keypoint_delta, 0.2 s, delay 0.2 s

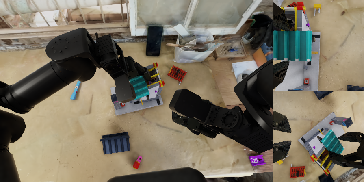R 136 497 149, -26 87 42, 44 -28 85, 20. L 7 570 280, 34 94 7, -91 34 -23, 68. Camera 718, 0 91 40, 100 0 0

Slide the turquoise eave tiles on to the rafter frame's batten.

R500500500498501496502499504 L498500509514495504486505497
